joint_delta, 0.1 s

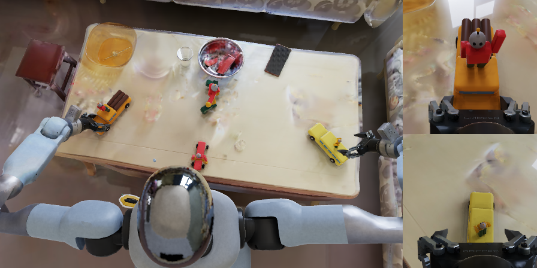R joints -59 -26 -22 80 73 9 -50, 315 -627 165, 34 26 -90, 63 -77 1, 97. L joints 13 -11 46 -89 -59 23 22, 486 397 20, 44 -31 -84, -59 -81 -1, 75. Camera -12 -42 1298, 31 -1 -95, -2 -100 0

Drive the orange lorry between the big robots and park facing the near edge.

R492520497467498506490501 L532532501428402511377495
